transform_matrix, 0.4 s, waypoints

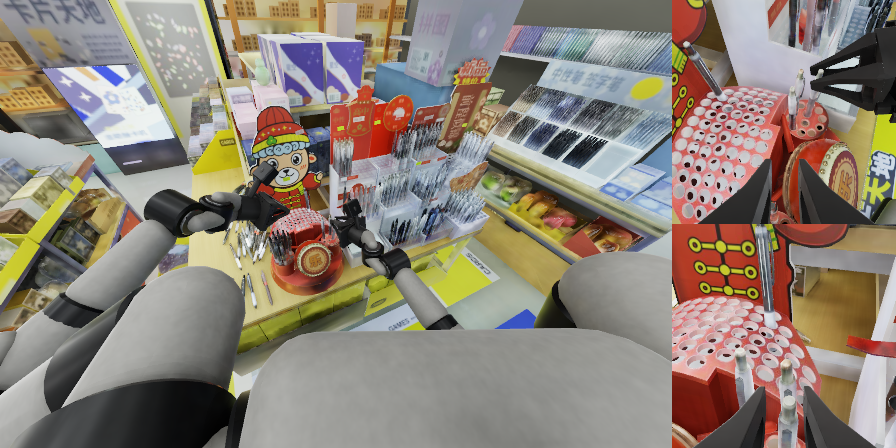R 559 49 196, 75 64 -18, 65 -76 0, 19. L 490 185 303, 57 -60 -56, -73 -68 0, 14. Base. Camera 64 63 676, 71 -3 -71, -2 -100 2
right matrix: 0.135 0.647 0.751 0.559 0.120 -0.763 0.636 0.049 0.984 0.004 -0.181 0.196; gripper: 0.019
left matrix: 0.378 -0.730 0.570 0.490 -0.408 -0.684 -0.605 0.185 0.831 -0.004 -0.556 0.303; gripper: 0.014
base: 0.000 0.000 0.000

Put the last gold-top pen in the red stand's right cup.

right matrix: 0.172 0.583 0.794 0.559 0.131 -0.812 0.568 0.033 0.976 0.006 -0.217 0.278; gripper: 0.020
left matrix: 0.377 -0.730 0.570 0.490 -0.410 -0.683 -0.604 0.185 0.831 -0.005 -0.557 0.303; gripper: 0.015
